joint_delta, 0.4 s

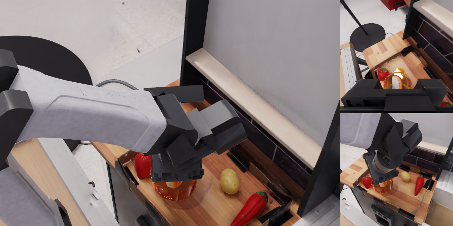R joints -13 79 43 -39 -37 -65, 254 13 43, 34 54 -77, 84 -54 -1, 28. Camera -57 -381 784, 40 52 -76, 79 -61 0

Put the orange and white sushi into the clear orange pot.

R500518487530501501472
